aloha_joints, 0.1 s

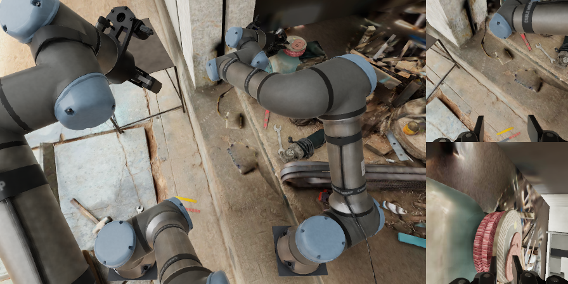R joints -66 -131 -78 -56 27 -6, 820 -323 285, 40 -80 -45, 20 -40 89, 20. L joints -63 -51 -99 -105 64 58, 322 163 579, 41 -29 -87, -57 -82 1, 51. Camera -127 15 1051, 51 -1 -86, -2 -100 0
[-1.093, -0.891, -1.733, -1.831, 1.115, 1.019, 0.58, -1.151, -2.279, -1.366, -0.974, 0.470, -0.112, 0.23]

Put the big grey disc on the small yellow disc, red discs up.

[-1.093, -0.891, -1.733, -1.831, 1.115, 1.019, 0.58, -1.143, -2.275, -1.368, -0.993, 0.472, -0.095, 0.23]
